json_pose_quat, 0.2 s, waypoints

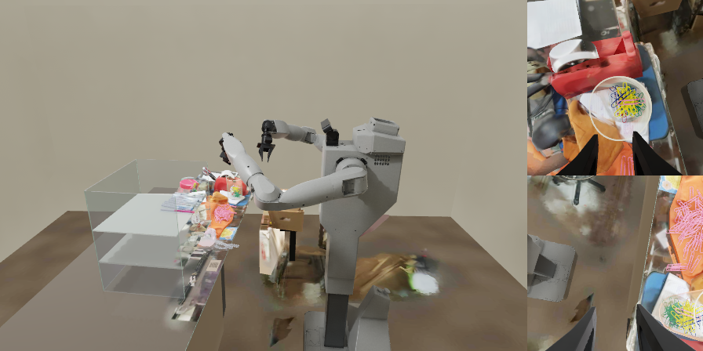R 461 -132 247, -1 61 -79, 97 18 13, 31. L 643 -75 235, 0 -59 -81, -96 24 -17, 27. Base. Head 0 34. Camera 259 1782 851, 10 -93 -34, -99 -11 0
{"right": {"position": [0.461, -0.132, 0.247], "rotation": [0.203, -0.588, -0.742, -0.248], "gripper": 0.031}, "left": {"position": [0.643, -0.075, 0.235], "rotation": [0.186, 0.564, -0.764, 0.250], "gripper": 0.027}, "base": [0.000, 0.000, 0.000], "head": [0.000, 0.590]}

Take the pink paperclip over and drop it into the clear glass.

{"done": true}
